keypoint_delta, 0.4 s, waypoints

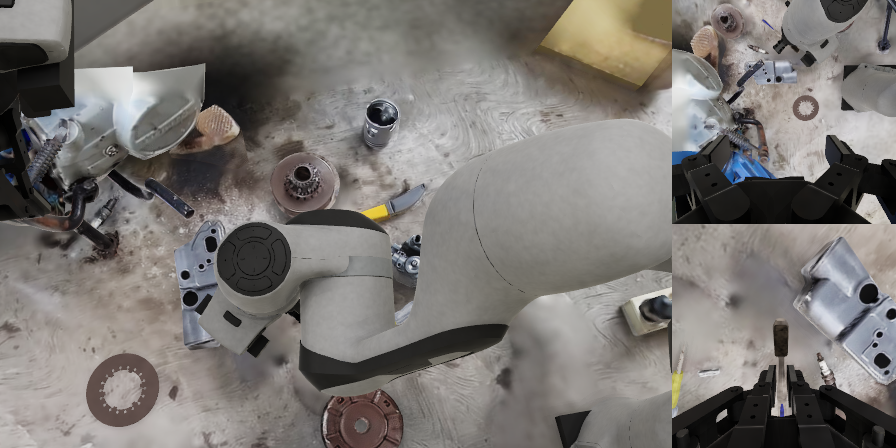R -86 915 268, -3 98 19, -80 -14 58, 10. L -246 498 261, 1 100 0, 15 0 -99, 85. Camera 1019, 0 93 38, 100 0 0

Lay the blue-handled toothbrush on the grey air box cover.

R463497501493493535502497509 L501500502498499497497501497
